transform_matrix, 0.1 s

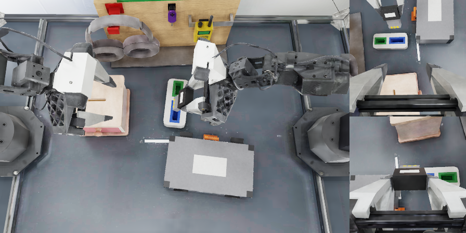R 64 -43 200, 0 69 -73, 99 -10 -10, 46. L 22 120 297, 5 -62 -78, -99 8 -13, 60. Camera -163 -9 792, 30 -1 -96, 0 -100 1
right matrix: 0.141 0.990 -0.005 0.064 0.721 -0.099 0.686 -0.043 0.678 -0.100 -0.728 0.200; gripper: 0.046
left matrix: -0.146 -0.988 0.055 0.022 -0.780 0.081 -0.621 0.120 0.609 -0.133 -0.782 0.297; gripper: 0.060

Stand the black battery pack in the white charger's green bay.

right matrix: 0.177 0.981 -0.085 0.098 0.762 -0.081 0.643 -0.040 0.623 -0.179 -0.761 0.178; gripper: 0.030
left matrix: -0.112 -0.993 0.038 0.018 -0.772 0.063 -0.633 0.119 0.626 -0.100 -0.773 0.291
